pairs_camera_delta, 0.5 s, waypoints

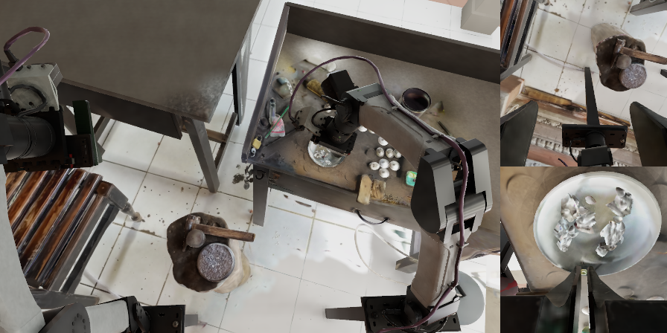R 232 -38 886, -13 33 94, 36 -86 35, 6. L -309 -16 569, -3 -10 99, 100 -7 2, 87. Camera 839, 0 -40 -91

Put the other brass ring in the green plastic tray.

R: position x=+130 y=+12 z=-55 rotation rx=+5.7 ry=+11.9 rz=+34.0 grip=-4 | L: position x=+0 y=+0 z=+0
